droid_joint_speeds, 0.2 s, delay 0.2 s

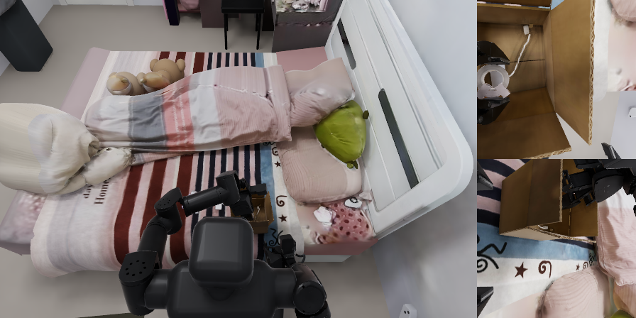R joints 60 -18 -1 -142 -15 24 -4, 265 -221 135, 82 15 -55, 17 -99 -2, 105. L joints -58 6 -81 -75 20 59 -60, 389 -107 117, -28 -37 -88, -96 8 28, 43. Camera -108 -39 1360, 55 -1 -83, 0 -100 1

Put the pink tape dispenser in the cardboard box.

[0.00, 0.00, 0.00, 0.00, 0.00, 0.00, 0.00, 0.00, 0.08, -0.07, -0.03, 0.17, -0.04, -0.13, 0.05, 0.72]
